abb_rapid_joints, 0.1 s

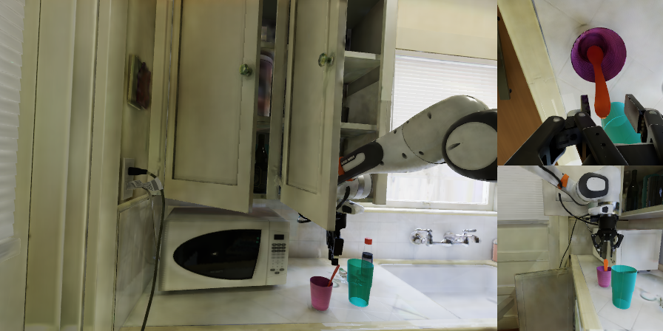R joints -3 17 -16 -98 4 115 109, 612 -195 167, -1 0 -100, 78 -63 -1, 38. Camera 89 503 476, 84 -54 0, -54 -84 5
MoveAbsJ [-3.1,16.6,-16.2,-98.1,4.2,114.9,108.6], vmax, fine, tool0;
g_MoveTo 37.6;

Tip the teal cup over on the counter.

MoveAbsJ [-2.1,11.6,-16.4,-103.0,-4.8,118.6,100.8], vmax, fine, tool0;
g_MoveTo 38.2;
